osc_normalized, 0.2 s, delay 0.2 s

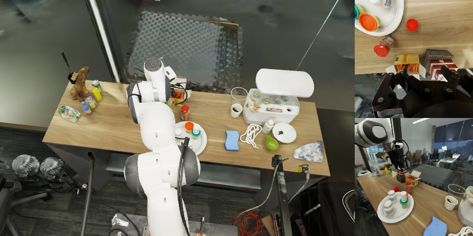R 760 187 166, 27 0 -96, 7 100 2, 82. Camera 5 -3 1198, 52 7 -85, 14 -99 0

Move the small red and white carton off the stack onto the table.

[0.063, 0.088, 0.002, 0.002, -0.030, 0.014, -1.00]
